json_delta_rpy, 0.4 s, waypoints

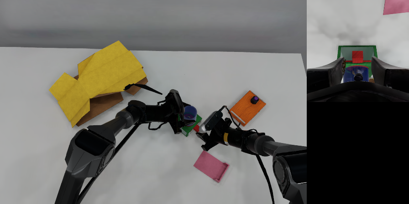R 377 -144 64, 42 50 -76, -75 66 2, 43. L 429 -89 92, 20 -85 -48, 97 23 0, 55. Camera 37 43 1065, 41 0 -91, 2 -100 1

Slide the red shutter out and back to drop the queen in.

{"right": {"position": {"x": 2.4, "y": -1.5, "z": -0.2}, "rotation": {"roll": -1.1, "pitch": -0.2, "yaw": 0.1}, "grip": 0.42}, "left": {"grip": 0.14}}
